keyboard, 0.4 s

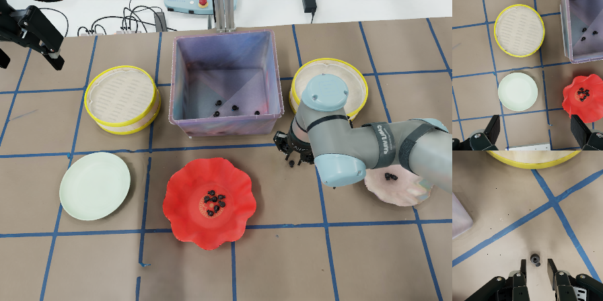R 152 750 308, 0 100 0, 88 0 -47, 32. L -332 363 321, 0 100 0, 100 0 -9, 89. Camera 791, -4 91 41, 100 5 0

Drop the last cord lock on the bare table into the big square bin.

R> f6 w1 x1
